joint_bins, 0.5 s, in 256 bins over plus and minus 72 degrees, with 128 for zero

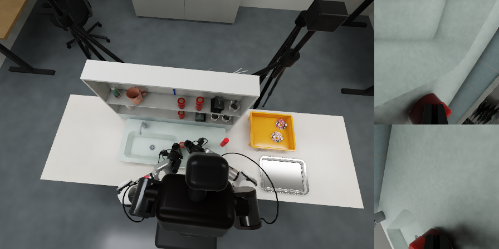R joints -40 -23 50 -103 -12 51 23, 333 62 91, 45 50 -74, -54 -51 -68, 0. L joints -12 39 -42 -121 -23 55 -82, 308 127 94, 70 2 -71, 67 31 67, 0. Camera 66 49 1331, 32 2 -95, 8 -100 1

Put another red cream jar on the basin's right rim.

128 126 127 127 126 128 127 0 130 130 129 126 128 127 127 0
